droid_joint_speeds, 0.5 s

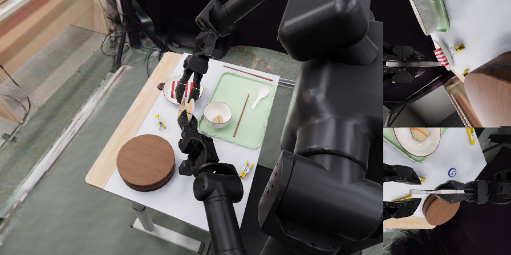R joints -78 -62 122 -75 -16 -49 27, 395 -188 128, 3 76 -65, 80 37 48, 34. L joints -7 30 -56 -110 169 -9 2, 363 -126 136, 50 -84 -20, 80 37 47, 9. Camera 128 427 909, 21 -54 -82, -93 -36 0

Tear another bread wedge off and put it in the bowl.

[0.01, 0.01, 0.00, 0.01, -0.02, -0.01, 0.02, 1.00, 0.00, 0.00, 0.00, 0.00, 0.00, 0.00, 0.01, 1.00]
